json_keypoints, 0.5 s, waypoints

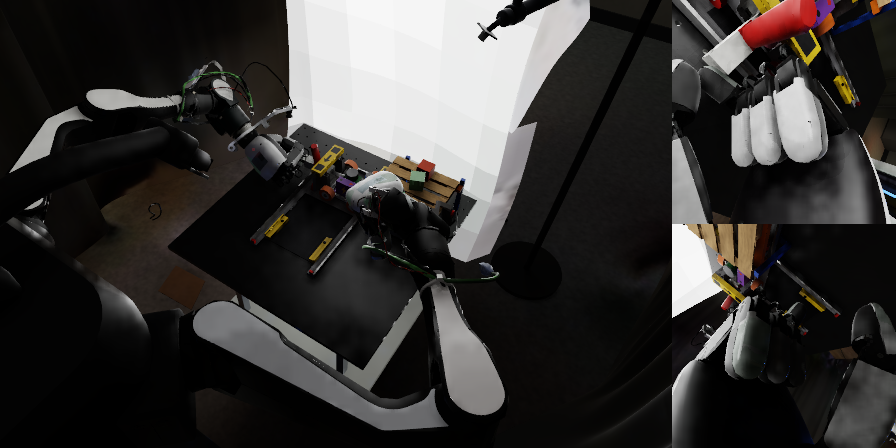R 386 -170 133, -25 23 -94, -68 -74 0, 51, tips 35 109 72, 37 33 78, 23 74 6, 39 72 -7, 54 70 -19. L 578 133 43, 58 -2 -81, -51 -79 -35, 0, tips 36 -86 70, 35 -60 71, 19 -74 13, 34 -73 -1, 49 -73 -14. Camera -164 -429 899, 55 34 -77, 53 -85 0
{"right": {"points": [416.4, -197.4, 245.4, 410.6, -143.2, 132.7, 362.4, -195.9, 132.4], "thumb": [35.2, 108.6, 71.7], "index": [37.1, 33.3, 77.9], "middle": [23.1, 74.3, 5.8], "ring": [38.7, 72.4, -6.9], "little": [54.2, 70.5, -19.4]}, "left": {"points": [507.7, 135.9, 140.6, 572.7, 125.6, 39.7, 582.9, 141.4, 46.7], "thumb": [36.3, -86.5, 69.5], "index": [34.6, -59.7, 71.4], "middle": [19.3, -73.6, 13.4], "ring": [34.0, -73.2, -0.6], "little": [48.6, -72.9, -14.3]}}

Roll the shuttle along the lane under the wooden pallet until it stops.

{"right": {"points": [416.3, -197.2, 246.0, 412.1, -141.3, 133.3, 360.7, -197.4, 133.0], "thumb": [35.2, 108.3, 71.7], "index": [37.1, 33.8, 77.8]}, "left": {"points": [507.2, 117.6, 141.3, 571.0, 106.5, 39.8, 581.2, 122.4, 46.5], "thumb": [36.4, -87.0, 69.7], "index": [34.7, -59.2, 71.6], "little": [48.5, -72.9, -14.4]}}
